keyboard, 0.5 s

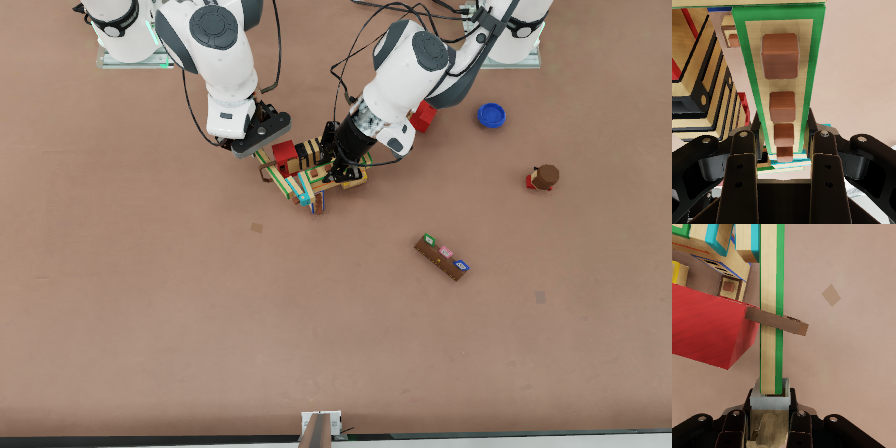R -166 873 474, 1 100 -1, -81 0 -58, 28. L -10 864 407, -47 86 -18, 35 -1 -94, 32. Camera 1050, 1 95 32, 100 -2 0

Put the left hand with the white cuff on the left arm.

R> d2 f7 s3 k5 l4 x28 L> a1 x32
